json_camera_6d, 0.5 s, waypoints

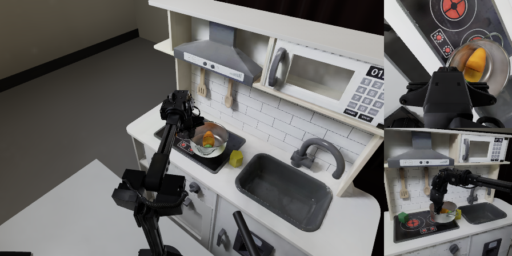R -9 17 700, 10 57 82, 95 -31 10, 5. Camera 592, 0 -74 -67
{"arm": {"position": [-0.009, 0.017, 0.700], "rotation": [-0.310, -0.763, 0.567, 0.945, -0.310, 0.100], "gripper": 0.005}}

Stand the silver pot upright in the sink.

{"arm": {"position": [0.070, 0.014, 0.670], "rotation": [0.160, -0.801, 0.577, 0.969, 0.014, -0.249], "gripper": 0.000}}
